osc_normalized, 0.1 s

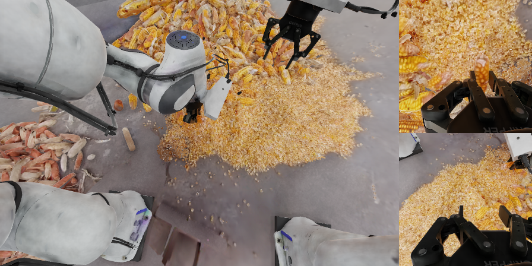R 490 -139 269, -49 23 -84, 42 91 0, 66. L 367 99 97, -1 0 -100, -97 25 1, 28. Camera 74 3 703, 35 11 -93, 14 -99 -7

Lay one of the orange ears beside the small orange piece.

[0.000, 0.000, 0.000, 0.000, 0.000, 0.000, -0.50, 0.001, -0.003, -0.002, 0.000, 0.000, 0.000, 1.00]
